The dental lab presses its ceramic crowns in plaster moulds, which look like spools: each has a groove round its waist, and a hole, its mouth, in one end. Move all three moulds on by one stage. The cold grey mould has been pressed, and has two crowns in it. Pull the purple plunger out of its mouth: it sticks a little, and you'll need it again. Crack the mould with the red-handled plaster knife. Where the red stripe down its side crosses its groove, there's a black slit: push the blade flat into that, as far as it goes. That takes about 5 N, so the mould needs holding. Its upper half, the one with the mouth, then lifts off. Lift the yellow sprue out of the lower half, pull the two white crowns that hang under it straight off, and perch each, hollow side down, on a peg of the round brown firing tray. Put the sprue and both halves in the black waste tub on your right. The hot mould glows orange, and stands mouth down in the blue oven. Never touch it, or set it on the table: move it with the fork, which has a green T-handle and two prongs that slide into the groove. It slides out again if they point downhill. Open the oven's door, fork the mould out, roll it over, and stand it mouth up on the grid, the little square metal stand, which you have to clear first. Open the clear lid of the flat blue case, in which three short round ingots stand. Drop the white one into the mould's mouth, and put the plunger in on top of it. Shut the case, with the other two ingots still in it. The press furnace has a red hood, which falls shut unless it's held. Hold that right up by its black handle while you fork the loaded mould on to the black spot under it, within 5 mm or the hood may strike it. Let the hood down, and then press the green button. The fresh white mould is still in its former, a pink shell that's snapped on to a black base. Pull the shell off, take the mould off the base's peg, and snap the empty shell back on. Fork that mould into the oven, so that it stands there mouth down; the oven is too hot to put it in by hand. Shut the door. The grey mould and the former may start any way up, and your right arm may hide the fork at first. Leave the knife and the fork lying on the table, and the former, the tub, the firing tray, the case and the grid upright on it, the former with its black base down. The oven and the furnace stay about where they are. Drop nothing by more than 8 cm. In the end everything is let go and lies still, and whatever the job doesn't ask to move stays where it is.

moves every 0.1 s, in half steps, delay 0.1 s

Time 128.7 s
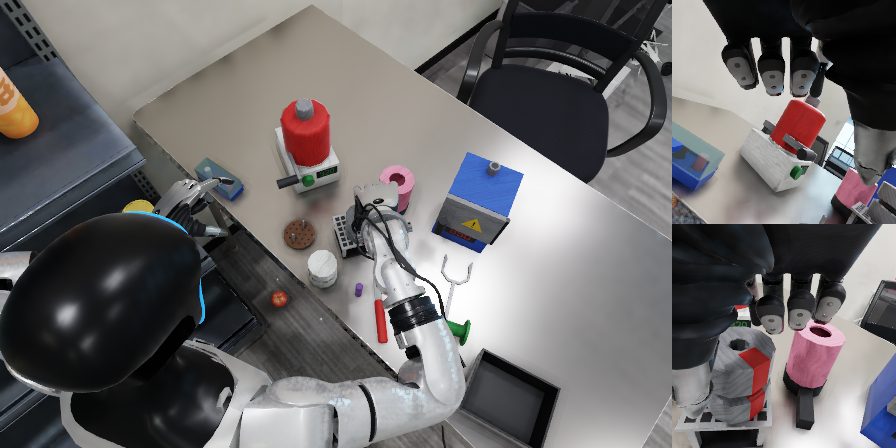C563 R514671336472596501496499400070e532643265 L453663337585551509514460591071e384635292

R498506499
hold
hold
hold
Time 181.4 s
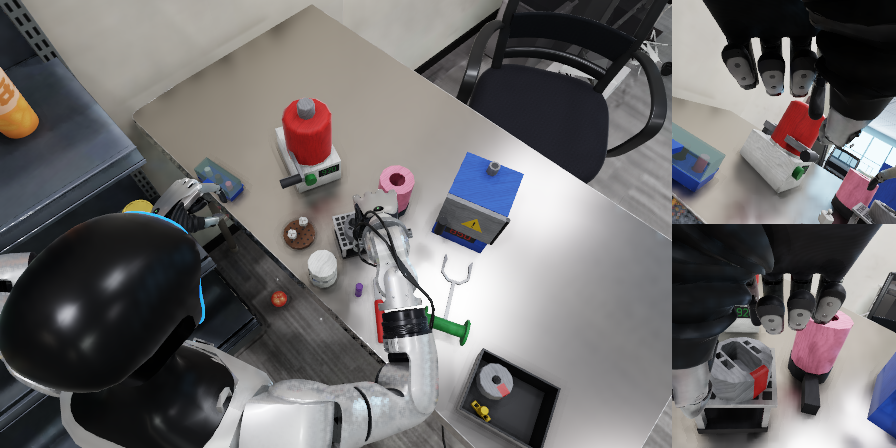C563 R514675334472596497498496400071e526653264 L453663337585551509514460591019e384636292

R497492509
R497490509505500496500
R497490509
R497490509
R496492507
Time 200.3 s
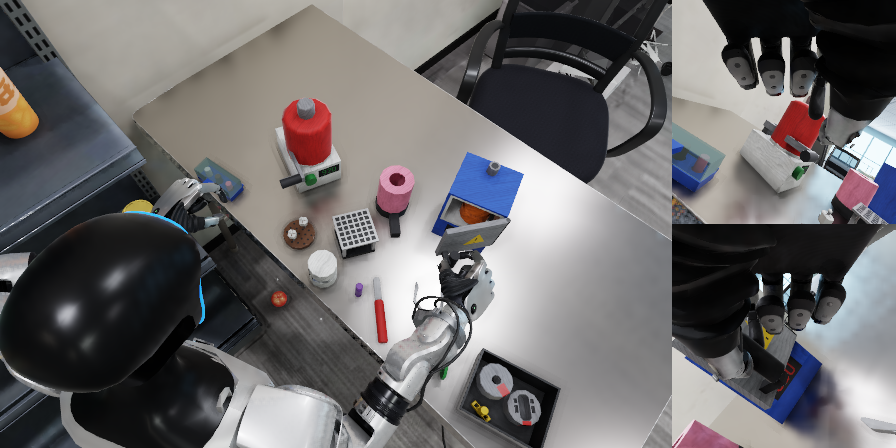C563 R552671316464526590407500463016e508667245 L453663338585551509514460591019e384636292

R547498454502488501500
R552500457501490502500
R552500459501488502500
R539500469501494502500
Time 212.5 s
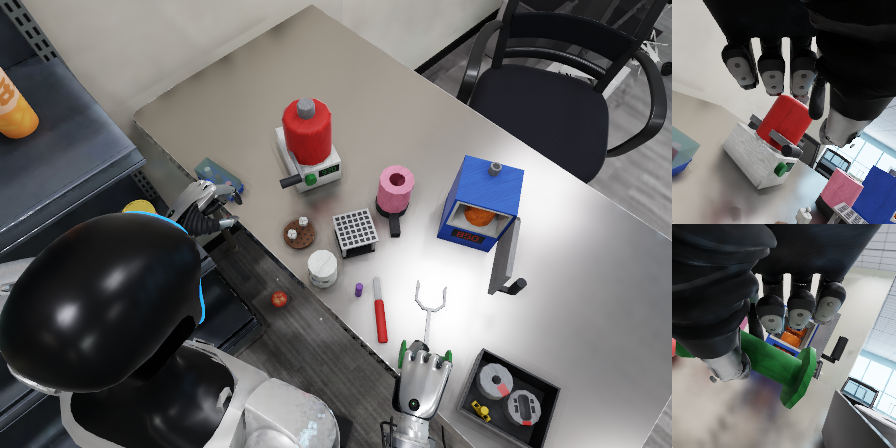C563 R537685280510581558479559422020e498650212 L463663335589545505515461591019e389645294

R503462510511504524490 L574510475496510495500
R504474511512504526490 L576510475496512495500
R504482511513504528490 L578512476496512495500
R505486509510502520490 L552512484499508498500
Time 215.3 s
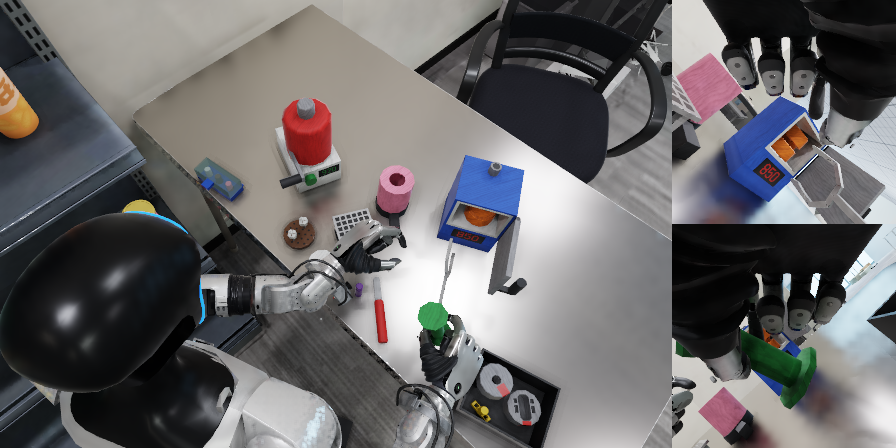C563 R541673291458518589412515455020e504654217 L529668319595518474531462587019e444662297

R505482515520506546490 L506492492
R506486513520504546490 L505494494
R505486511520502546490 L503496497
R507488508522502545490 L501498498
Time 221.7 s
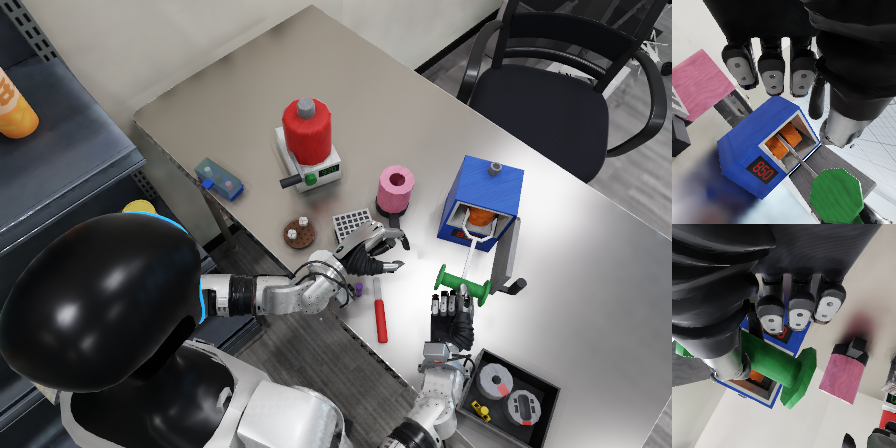C563 R555673306527431567475427436020e513662234 L530667317595517473532462587019e445662297

R505502515502498499490
R505504515
R507504515
R507502515
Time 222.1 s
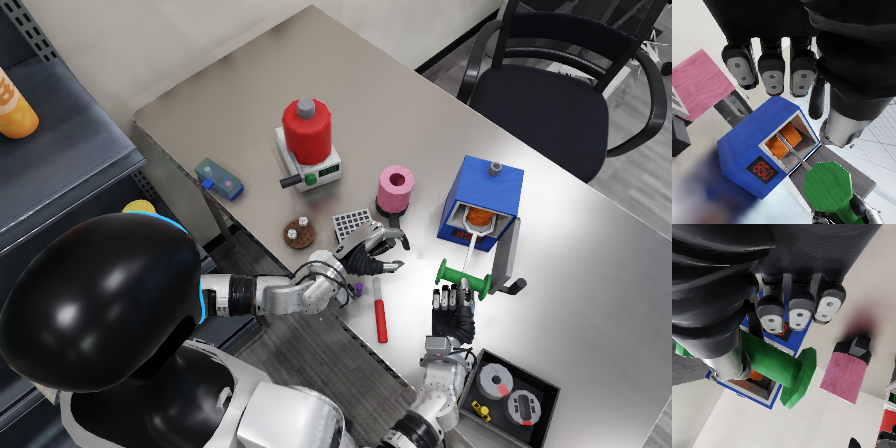C563 R555673309526431567476428435020e514662237 L530667317595517473532462587019e445662297

R505502511
R504502505
hold
hold
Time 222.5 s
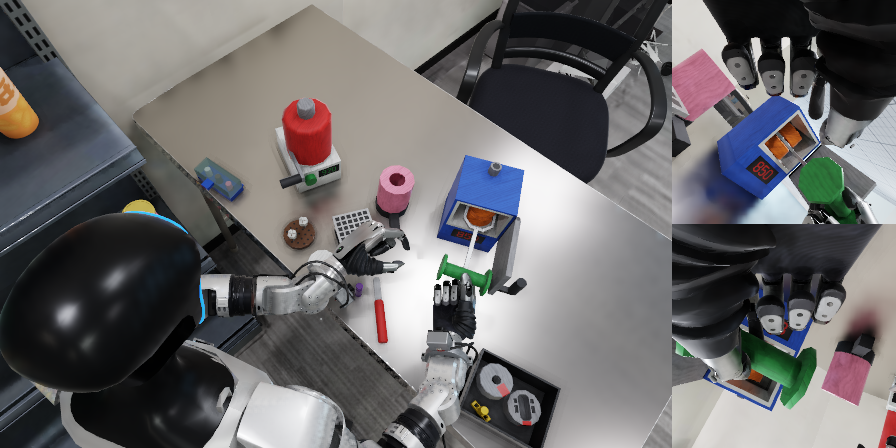C563 R556673311526431567476428435020e515662239 L530667317595517473532462587019e445662297

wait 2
R503500510
R508500519
R508500519
R507502515
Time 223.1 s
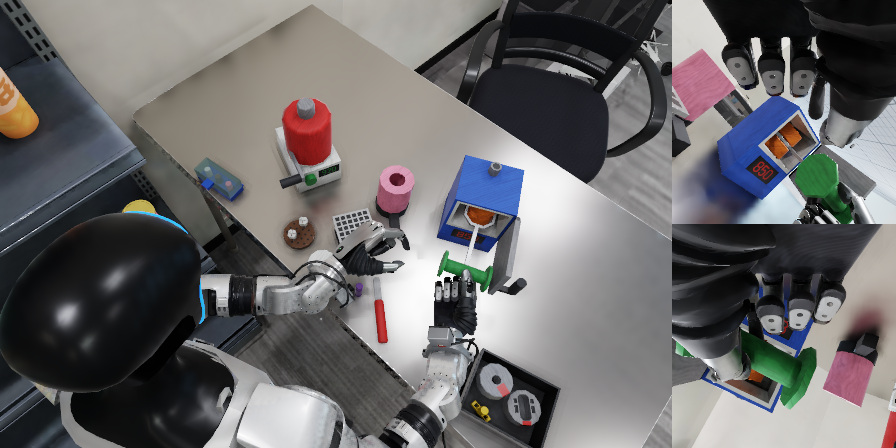C563 R557673313526431567476428435020e516662240 L530667317595517473532462587019e445662297

R506502513
R507502515
R507502515
R503502510
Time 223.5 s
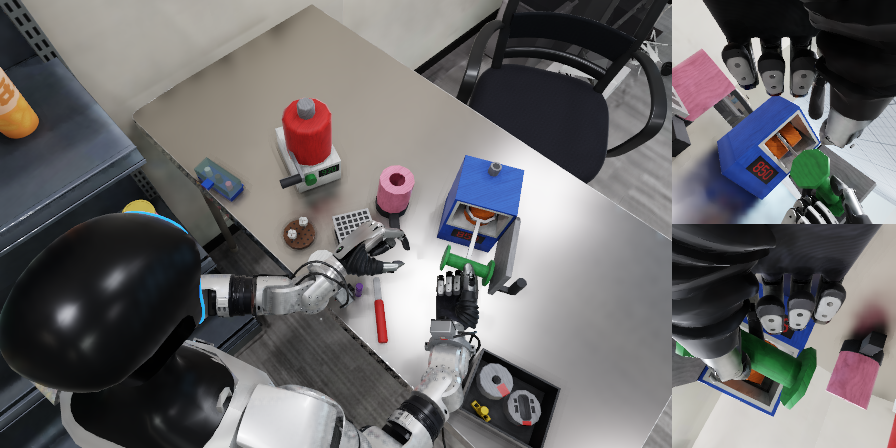C563 R558673316527431567476428435020e517662243 L530667317595517473532462587019e445662297

R501502504
R501496502508502498490
R500492500515502495490
R500492500513500496490
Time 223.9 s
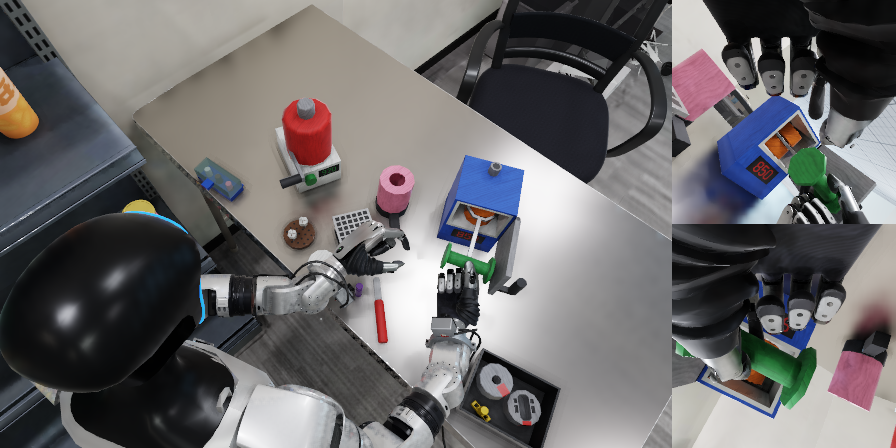C563 R559673316526429565474430433020e517662244 L530667317595517473532462587019e445662297

R498494501508500498490
R497492503
R497492503
R497492503
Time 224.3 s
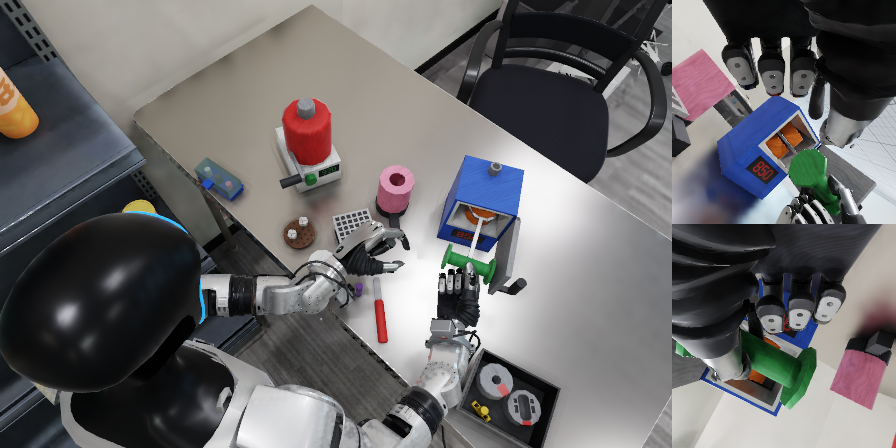C563 R559673316526427564474431432020e517663245 L530667317595517473532462587019e445662297

R497492503
R497492503
R499492502
R499494502
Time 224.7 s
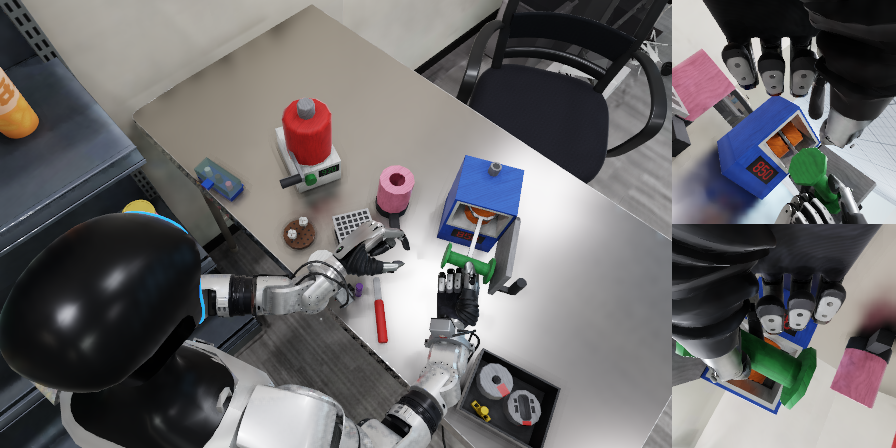C563 R558673316526427563473432432020e517663245 L530667317595517473532462587019e445662297

hold
hold
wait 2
R497500490 L477500507501496502500
R494500481 L455498512502494506500
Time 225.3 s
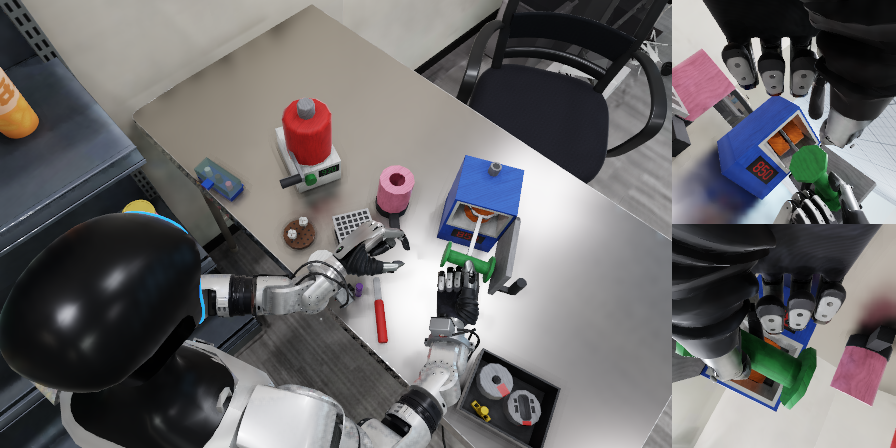C563 R558672316525426563474432431020e516663244 L529667318595517474531462587019e442662297

R489500466 L433494514502492508500
R487500458 L427492514503492510500
R485498459 L427490514503492510500
R486496460 L427488516503490510500
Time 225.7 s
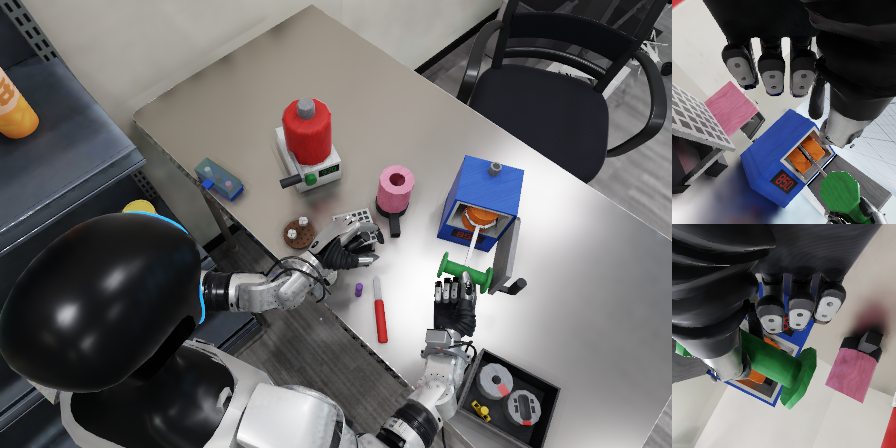C563 R556673310525426563473432432020e514663239 L516667321595524479529463588019e432664300

R485496459 L424488519505490509500
R484498455 L419488521505488509500
R490498467 L444490515504492505500
R490498467 L445490517502490506500
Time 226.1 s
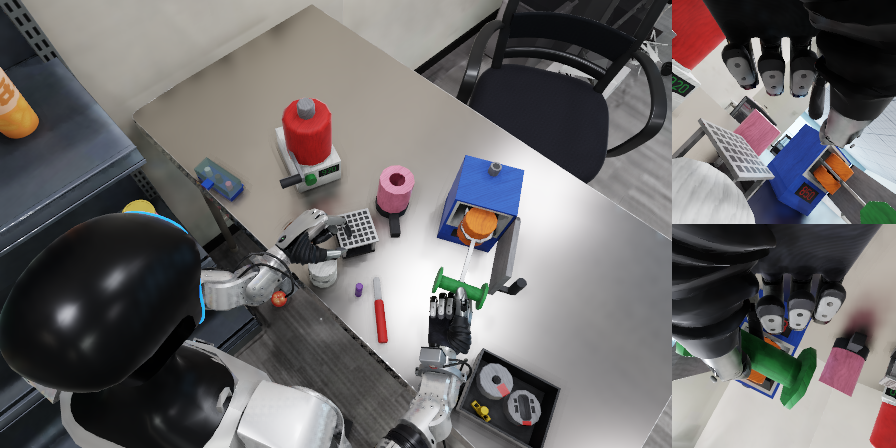C563 R553672303525426563473433431020e511662233 L503666324594530485526462589019e420663301

R489500464 L437492519502490508500
R486502454 L418492525504488511500
R490500467 L443492518502492506500
R490496476498504492490 L443492518502492506500
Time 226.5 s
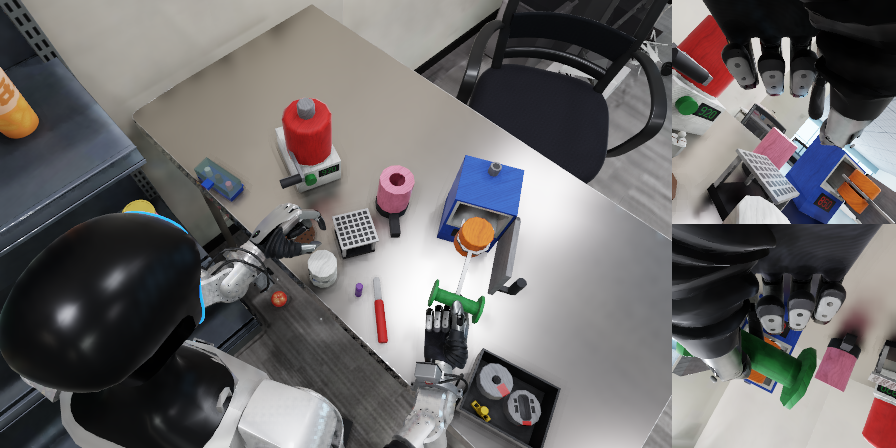C563 R551672298525426562473433431020e508661228 L492665327593535490524462589019e411661301

R490492480495508485490 L434496522502490508500
R487490479493510477490 L418494525503488510500
R491496484492508481490 L445492517502490506500
R493494492492508480490 L445490517502492506500
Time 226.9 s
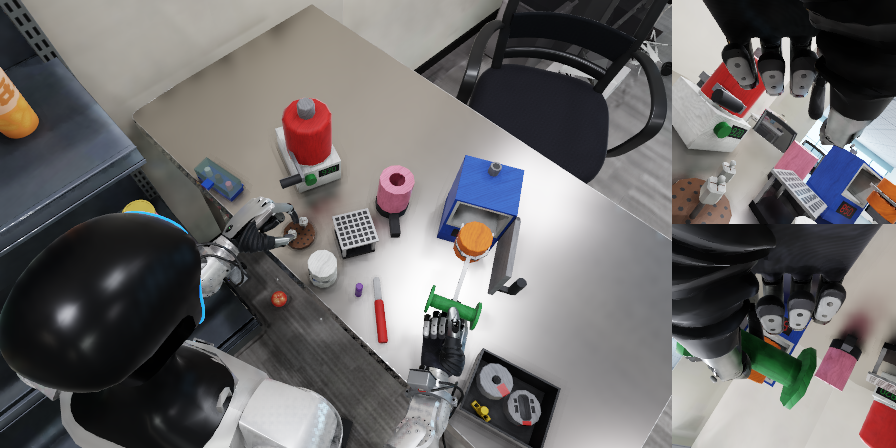C563 R549669295520424562464435432020e505661226 L481665329591540495521462590019e401657299

R493494498489510478490 L433492521502490508500
R490490501487510472490 L415494528504488511500
R493496498490508480490 L443490520504492505500
R493494498491508478490 L443488520505492503500
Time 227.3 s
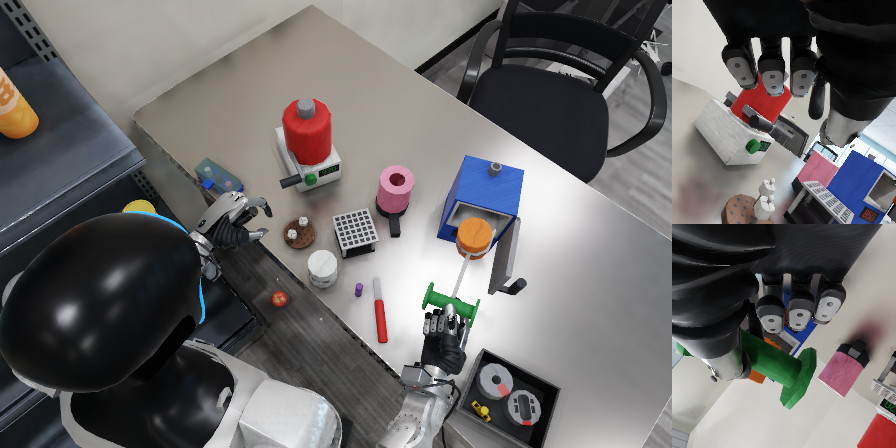C563 R547666297512424564453439436020e503662225 L470664332589545500519462591019e393650296

R491494499490512476490 L435490520504490505500
R490490501489512472490 L422492524505488509500
R488488502485514465490 L430486524504490507500
R487484504483516459490 L434486524504490507500
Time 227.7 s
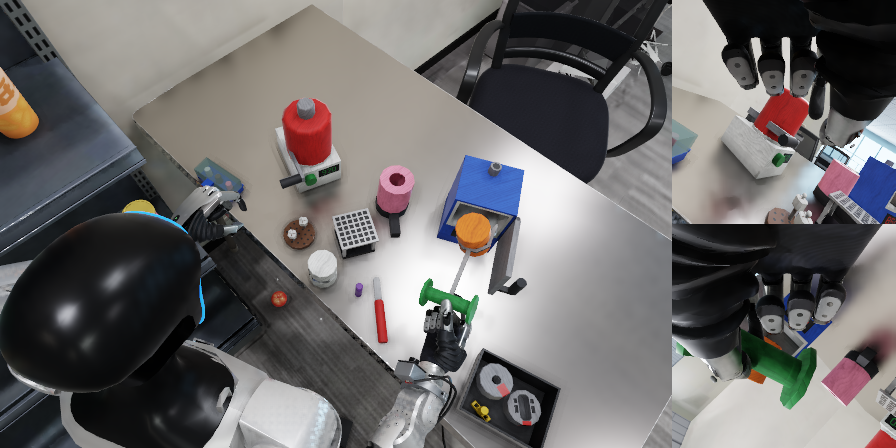C563 R546664297505425566441445441020e501662225 L459664335587549505516462591019e386642293

R485480505484518455490 L456490520504492505500
R483478505484518455490 L477494515502494501500
R483478505483516453490 L491496511
R483478505483516453490 L490500509
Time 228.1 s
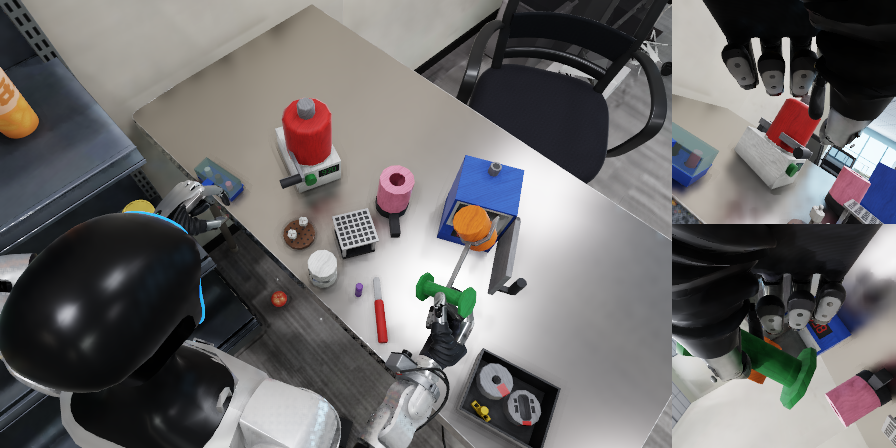C563 R543659299492431572423458452020e499663225 L454662336586550507515461591020e384636292

R483478505485518452490 L490502509
R483478505486518454490 L490502509
R481476506485518452490 L492502507
R481476508485518452490 L495502504
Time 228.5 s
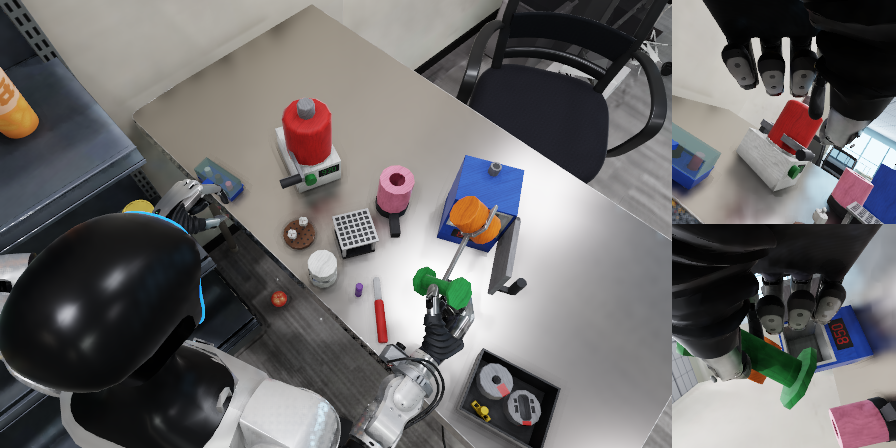C563 R540655301482441579410477462020e497663226 L454662337586551508514461591020e384636292

R481476508487518452490 L497500503
R481478508487516452490
R480480508487514452490
R479484506487514452490
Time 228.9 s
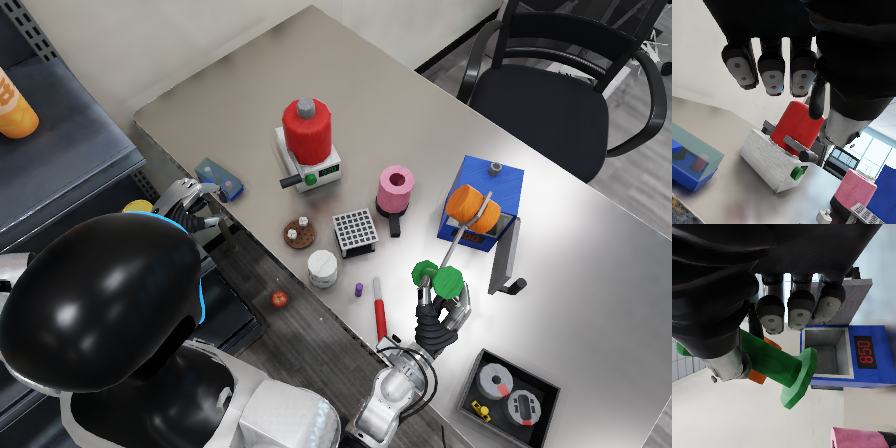C563 R537651302474453584404500471020e497663227 L453662337586551509514461591020e384636292

R479488506487512452490
R479490506487512452490
R479496506487508452490
R479500506487506450490
